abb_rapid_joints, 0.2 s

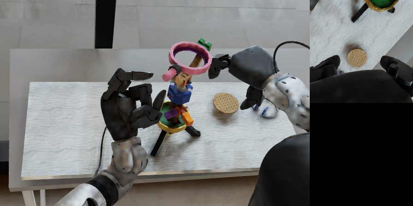R joints -61 -49 64 14 -12 9 1, 396 -88 147, 6 22 -97, 73 66 19, 77, tips -27 52 126, -25 140 118, -53 60 56. L joints -30 33 -60 17 -46 -72 45, 302 93 272, 13 -68 72, 66 61 45, 28, tips 2 64 128, 2 99 131, 42 40 58. Camera -135 202 780, 61 -16 -78, -8 -99 14
T_ROB_R: MoveAbsJ [-60.9,-49.1,63.7,13.8,-12.2,8.6,1.1], vmax, fine, tool0;
T_ROB_R: g_MoveTo 76.6;
T_ROB_R: Set_thumb [-26.5,52.3,125.7];
T_ROB_R: Set_index [-25.5,140.2,117.7];
T_ROB_R: Set_middle [-53.4,59.9,56.5];
T_ROB_L: MoveAbsJ [-30.0,32.5,-59.5,17.0,-46.1,-71.5,45.1], vmax, fine, tool0;
T_ROB_L: g_MoveTo 27.6;
T_ROB_L: Set_thumb [2.4,64.1,127.6];
T_ROB_L: Set_index [1.9,99.0,130.9];
T_ROB_L: Set_middle [42.3,40.4,58.4];

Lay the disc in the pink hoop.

T_ROB_R: MoveAbsJ [-64.9,-44.0,67.9,24.8,-15.3,8.4,6.0], vmax, fine, tool0;
T_ROB_R: g_MoveTo 82.3;
T_ROB_R: Set_thumb [-26.4,52.8,125.7];
T_ROB_R: Set_index [-25.4,139.7,117.7];
T_ROB_R: Set_middle [-53.3,59.9,56.4];
T_ROB_L: g_MoveTo 33.2;
T_ROB_L: Set_thumb [2.3,64.7,127.5];
T_ROB_L: Set_index [1.8,98.3,130.7];
